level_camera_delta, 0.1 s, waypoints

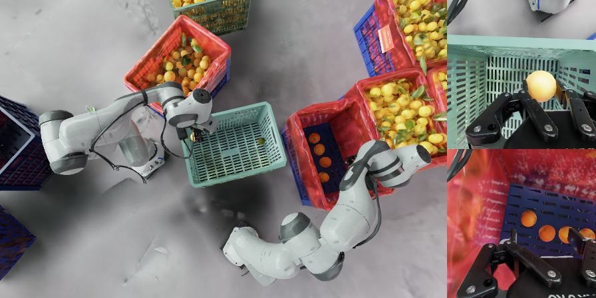R 599 1056 79, -22 97 -12, -44 1 90, 79. L -144 1052 260, -19 96 -20, -29 13 95, 43. Camera 1350, 0 98 18, 100 0 0

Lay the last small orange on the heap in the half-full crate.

R502447499499500500499 L469453554501500500461
